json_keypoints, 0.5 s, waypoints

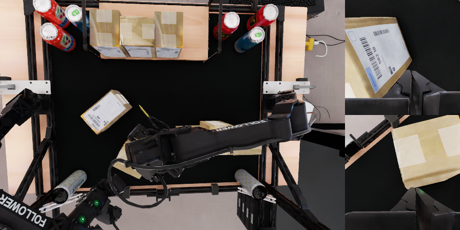R -165 36 177, -43 32 -84, 65 76 -4, 0. L -261 169 132, 21 -28 -94, -56 75 -35, 0. Camera 6 6 751, -8 -7 -99, 0 -100 7
{"right": {"points": [-113.1, -3.0, 278.3, -171.4, 28.2, 177.6, -158.4, 43.4, 176.8]}, "left": {"points": [-286.1, 202.5, 244.7, -266.5, 176.8, 128.7, -255.2, 161.8, 135.6]}}

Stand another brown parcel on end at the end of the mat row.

{"right": {"points": [-31.9, 8.3, 240.3, -120.7, 46.9, 168.7, -106.1, 53.3, 156.8]}, "left": {"points": [-329.7, 191.5, 194.9, -266.5, 144.6, 103.8, -257.6, 133.4, 117.9]}}
